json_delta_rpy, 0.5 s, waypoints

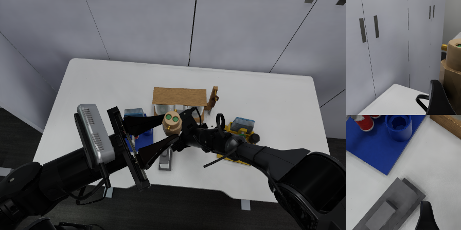R 339 21 140, 31 40 -86, 66 -74 -10, 52. L 213 46 521, 52 -86 0, -86 -52 -1, 30. Camera 83 24 858, 42 4 -91, 9 -100 0

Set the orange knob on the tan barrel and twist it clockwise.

{"right": {"position": {"x": 24.9, "y": -69.6, "z": -54.6}, "rotation": {"roll": -0.3, "pitch": -1.4, "yaw": -28.4}}, "left": {"position": {"x": 0.1, "y": 0.1, "z": -0.3}, "rotation": {"roll": 0.1, "pitch": 0.0, "yaw": 0.0}, "grip": 0.00}}
